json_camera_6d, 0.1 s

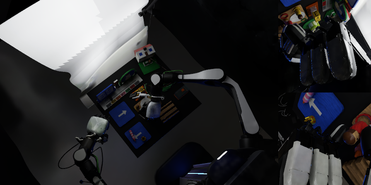R 28 110 1357, -3 29 96, 0 -96 29, 18, tips 41 93 66, 43 49 71, 23 74 5, 38 72 -9, 49 71 -26. L -166 201 1226, 62 30 73, 15 -95 27, 17, tips 34 -94 73, 35 -50 74, 17 -76 7, 31 -76 -4, 42 -79 -24. Camera 1392, 0 -28 -96
{"right": {"position": [0.028, 0.110, 1.357], "rotation": [-1.000, -0.011, -0.023, 0.004, -0.958, 0.287], "gripper": 0.018, "thumb": [0.041, 0.093, 0.066], "index": [0.043, 0.049, 0.071], "middle": [0.023, 0.074, 0.005], "ring": [0.038, 0.072, -0.009], "little": [0.049, 0.071, -0.026]}, "left": {"position": [-0.166, 0.201, 1.226], "rotation": [-0.771, 0.057, 0.634, 0.151, -0.951, 0.270], "gripper": 0.017, "thumb": [0.034, -0.094, 0.073], "index": [0.035, -0.050, 0.074], "middle": [0.017, -0.076, 0.007], "ring": [0.031, -0.076, -0.004], "little": [0.042, -0.079, -0.024]}}

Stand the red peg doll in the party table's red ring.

{"right": {"position": [0.027, 0.117, 1.364], "rotation": [-0.999, 0.028, -0.017, -0.031, -0.960, 0.279], "gripper": 0.000, "thumb": [0.041, 0.093, 0.066], "index": [0.043, 0.049, 0.071], "middle": [0.023, 0.074, 0.005], "ring": [0.038, 0.072, -0.009], "little": [0.049, 0.071, -0.026]}, "left": {"position": [-0.166, 0.201, 1.226], "rotation": [-0.772, 0.057, 0.633, 0.152, -0.951, 0.271], "gripper": 0.021, "thumb": [0.034, -0.094, 0.073], "index": [0.035, -0.050, 0.074], "middle": [0.017, -0.076, 0.007], "ring": [0.031, -0.076, -0.004], "little": [0.042, -0.079, -0.024]}}
